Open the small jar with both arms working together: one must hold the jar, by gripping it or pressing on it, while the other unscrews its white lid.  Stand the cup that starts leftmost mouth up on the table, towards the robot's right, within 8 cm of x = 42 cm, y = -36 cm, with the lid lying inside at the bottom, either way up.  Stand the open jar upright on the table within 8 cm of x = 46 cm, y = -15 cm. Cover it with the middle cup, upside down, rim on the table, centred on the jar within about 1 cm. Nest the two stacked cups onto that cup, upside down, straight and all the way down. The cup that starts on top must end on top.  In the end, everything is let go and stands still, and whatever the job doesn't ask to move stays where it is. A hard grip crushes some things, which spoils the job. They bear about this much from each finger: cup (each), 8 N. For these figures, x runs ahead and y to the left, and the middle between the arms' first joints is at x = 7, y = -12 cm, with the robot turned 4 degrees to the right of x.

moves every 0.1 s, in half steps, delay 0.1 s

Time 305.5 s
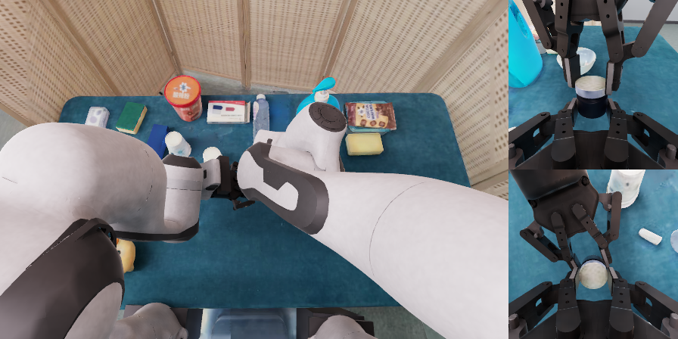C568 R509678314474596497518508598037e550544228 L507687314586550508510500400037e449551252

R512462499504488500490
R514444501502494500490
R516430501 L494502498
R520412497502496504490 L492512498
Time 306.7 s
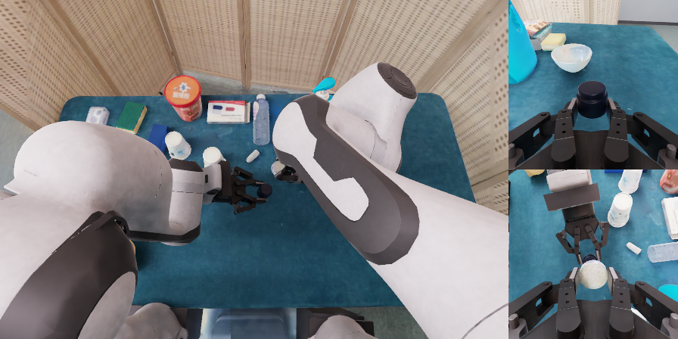C568 R516648314458591498510506599037e552542207 L507692311586550507509498400037e452553256

R497412470505494530490 L497572522
R494408468506492534490 L497572524
R497420472505494528490 L495566522
R495428474505494526490 L495558522
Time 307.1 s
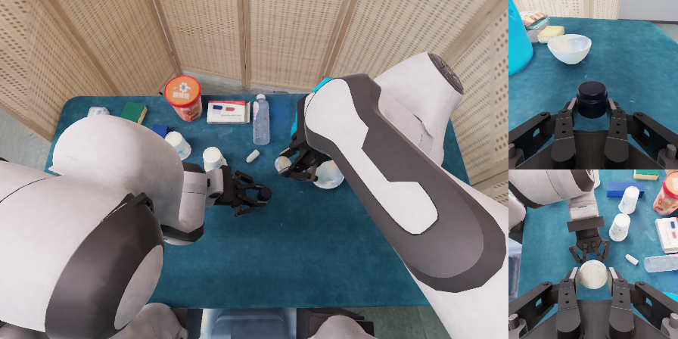C568 R517635311445584499507505600037e553543199 L508700311586550507509498400037e455558262

R491438476505494522490 L495548522
R489446477503494522490 L495540522506496500490
R491452480503496518490 L495534522506496500490
R491458482503496516490 L495532520506496500490
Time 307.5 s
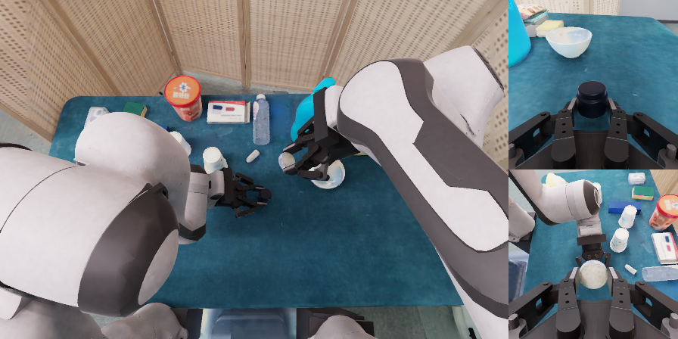C568 R518628310439579500505504600037e555544195 L508703311586550507510498400037e457560265

R491464484503496514490e521504479 L495530520
R489468485503496514490e523504481 L495528518
R487470485503496512490 L495528518
R489472483501496512490 L495528518
